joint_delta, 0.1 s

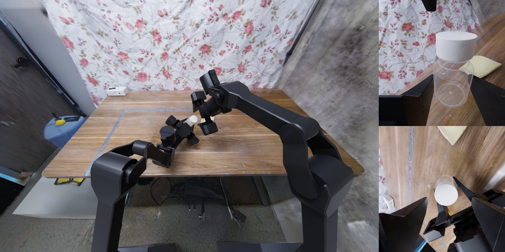R joints 24 125 118 -48 -8 93, 500 1 160, 45 36 -81, -78 -29 -56, 59. L joints -18 133 63 70 12 33, 538 38 92, 86 -51 -1, -43 -72 -55, 41. Camera 83 40 541, 69 0 -72, -2 -100 -1

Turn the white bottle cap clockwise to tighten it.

R497473480492496495501 L506494500480507463481
